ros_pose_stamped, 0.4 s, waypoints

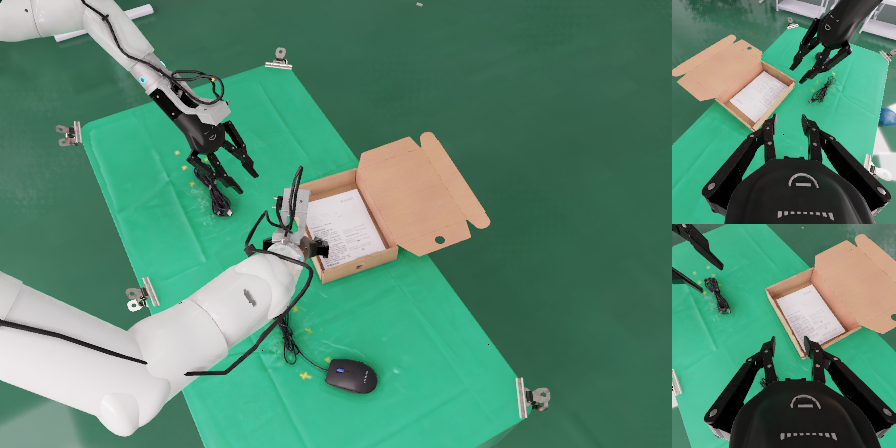R 529 -82 127, 39 54 -75, 80 -59 -1, 52. L 484 72 178, 32 -66 -68, -90 -43 0, 46. Camera 246 -690 1122, 30 50 -82, 86 -51 0
right_pose: {position: {x: 0.5288, y: -0.0824, z: 0.1266}, orientation: {x: -0.836, y: -0.420, z: -0.315, w: 0.163}}
right_gripper: {position: 0.0517}
left_pose: {position: {x: 0.4842, y: 0.0724, z: 0.1778}, orientation: {x: 0.775, y: -0.486, z: 0.341, w: 0.215}}
left_gripper: {position: 0.0458}

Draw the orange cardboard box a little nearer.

right_pose: {position: {x: 0.5424, y: -0.0815, z: 0.1057}, orientation: {x: -0.845, y: -0.414, z: -0.302, w: 0.149}}
right_gripper: {position: 0.0509}
left_pose: {position: {x: 0.4936, y: 0.0702, z: 0.1582}, orientation: {x: 0.786, y: -0.484, z: 0.327, w: 0.202}}
left_gripper: {position: 0.0452}
